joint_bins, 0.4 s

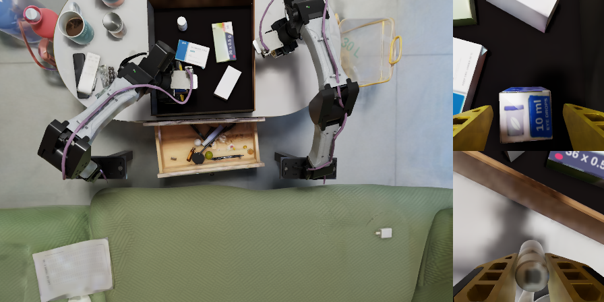R joints 15 135 121 -81 -18 -104, 412 -216 73, -15 29 -95, 88 48 0, 27. L joints -38 107 75 -41 22 45, 283 82 77, 0 -47 -88, -100 -5 3, 70. Camera 151 2 1101, -8 -7 -99, 1 -100 7

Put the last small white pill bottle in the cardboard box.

143 123 154 107 127 154 59 114 106 128 99 108 118 157
